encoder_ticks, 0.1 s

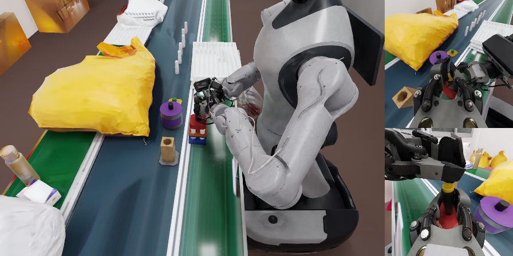R joints -107 -58 67 -113 -78 -14 -13, 328 -47 183, 69 72 0, 72 -69 -1, 28. L joints 33 -44 3 -122 40 21 -1, 331 -61 244, 49 -83 -25, -86 -50 -1, 0. Camera 357 755 919, 0 -69 -73, -100 1 0
826,1384,2812,762,1158,1890,1897,28,2428,1547,2079,660,2502,2283,2035,0

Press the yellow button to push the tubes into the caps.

825,1383,2811,761,1158,1889,1894,0,2449,1542,2064,667,2510,2269,2029,0
